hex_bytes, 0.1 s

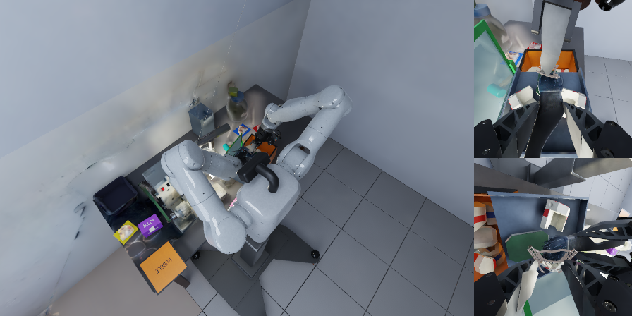R 93 1063 769, -44 84 -31, -47 -51 -72, 36. L 66 1074 704, 39 69 61, 84 0 -54, 34. Camera 1260, 1 83 56, 100 -1 0

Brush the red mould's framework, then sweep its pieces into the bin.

800800800800800800AF680383E7FB8008008009A8
